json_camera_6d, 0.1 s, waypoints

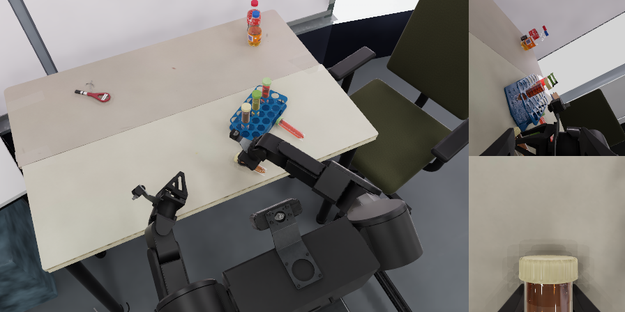R 30 14 1418, -41 27 87, 53 -70 47, 28. L -164 65 1190, 23 -81 54, 48 -38 -79, 43. Camera 1205, 0 -56 -83
{"right": {"position": [0.030, 0.014, 1.418], "rotation": [-0.736, -0.660, -0.149, 0.535, -0.702, 0.470], "gripper": 0.028}, "left": {"position": [-0.164, 0.065, 1.190], "rotation": [-0.843, -0.445, -0.303, 0.485, -0.382, -0.787], "gripper": 0.043}}

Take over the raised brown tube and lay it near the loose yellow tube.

{"right": {"position": [0.027, 0.015, 1.423], "rotation": [-0.740, -0.655, -0.150, 0.532, -0.708, 0.464], "gripper": 0.013}, "left": {"position": [-0.164, 0.064, 1.191], "rotation": [-0.848, -0.439, -0.298, 0.478, -0.389, -0.787], "gripper": 0.044}}
